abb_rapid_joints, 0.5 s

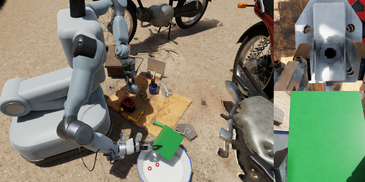R joints -94 51 3 67 -15 28 65, 273 -475 171, 97 -25 -2, -14 -64 76, 74. L joints -25 -58 111 -119 -96 21 -30, 278 54 201, 13 -26 -96, -89 -46 0, 36. Camera -20 -871 1109, 24 66 -71, 94 -35 0
T_ROB_R: MoveAbsJ [-93.9,50.6,2.7,66.5,-15.0,28.3,65.1], vmax, fine, tool0;
T_ROB_R: g_MoveTo 74.1;
T_ROB_L: MoveAbsJ [-25.0,-58.0,111.0,-118.9,-95.8,20.8,-30.3], vmax, fine, tool0;
T_ROB_L: g_MoveTo 36.0;

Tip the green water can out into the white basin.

T_ROB_R: MoveAbsJ [-99.3,41.4,2.1,77.0,-20.0,10.3,59.3], vmax, fine, tool0;
T_ROB_R: g_MoveTo 32.3;
T_ROB_L: MoveAbsJ [-25.8,-58.8,111.9,-118.9,-96.3,19.9,-30.1], vmax, fine, tool0;
T_ROB_L: g_MoveTo 0.0;
